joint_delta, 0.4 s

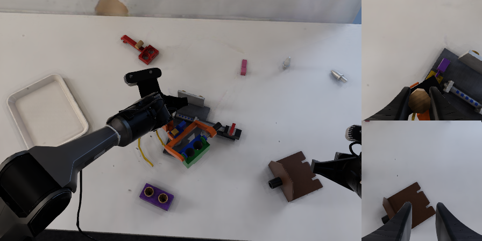R joints -10 48 -46 -2 55 1, 224 -316 250, 61 -8 -79, -11 -99 2, 23. L joints -42 108 -75 33 45 -76, 392 92 117, 49 11 -86, 26 -96 3, 19. Camera -1 -14 873, 43 4 -90, 6 -100 -2

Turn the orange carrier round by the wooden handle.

R500500500500500500499 L474454572523527410496
